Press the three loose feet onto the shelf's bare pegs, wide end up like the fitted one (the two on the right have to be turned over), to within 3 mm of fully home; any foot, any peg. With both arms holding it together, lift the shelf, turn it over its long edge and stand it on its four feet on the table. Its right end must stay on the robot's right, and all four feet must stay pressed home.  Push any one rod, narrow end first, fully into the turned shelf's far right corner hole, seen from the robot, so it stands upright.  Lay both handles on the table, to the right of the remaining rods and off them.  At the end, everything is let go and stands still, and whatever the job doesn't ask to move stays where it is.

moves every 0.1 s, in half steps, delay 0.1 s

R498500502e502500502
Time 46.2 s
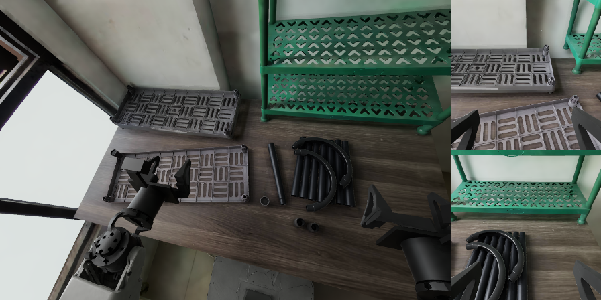C563 R567602267519537591598501479089e529591113 L449601292520535591598501478089e419591136

R490498508500496502500e507502503 L503496503
R477492517502492502500e512504508 L503494503
R463488528505490503500e519508514 L501496504
R452486535505486503500e529510518 L501496504
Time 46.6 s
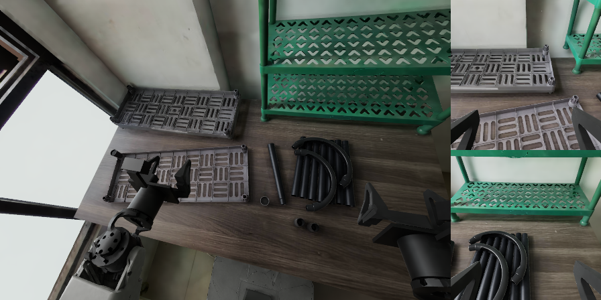C563 R563602270516536592598502482089e531592115 L449601292520535591598501478089e419591136

R447484540505484503500e536512525 L503496503
R442480543505482503500e541512530 L502498502
R432478545507478503500e546514535
R424478547507476503500e551512538
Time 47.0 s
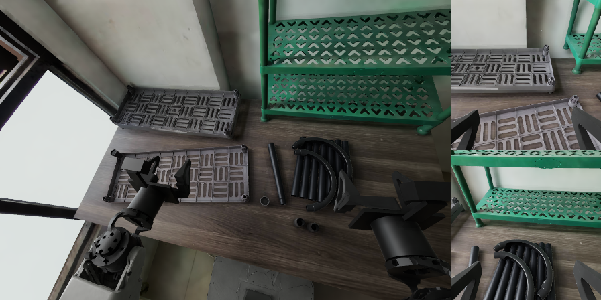C563 R551598278503533594600505495089e538594120 L449601292520535591598501478089e419591136

R420480544505474503500e556512541
R415482541504472501500e561510546
R414482537504472499500e564508548
R412488529502472500500e568506551
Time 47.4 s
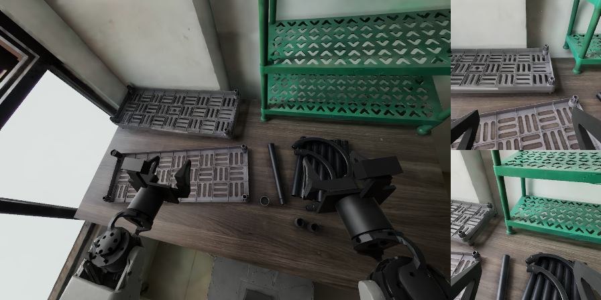C563 R533595286485531594599506513089e548596128 L449601292520535591598501478089e419591136

R413494523500470498500e571502552
R416500516499470496500e573498554
R423506511499470494500e575494555
R425514502496470493500e575490555
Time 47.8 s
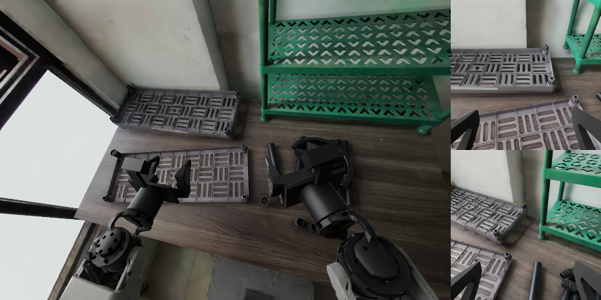C563 R511596289464532588593505536089e563596139 L449601292520535591598501478089e419591136

R436522498494472491500e575486553
R445528491494472491500e577482553
R456534487492474490500e577478551
R469542482491476488500e576474549
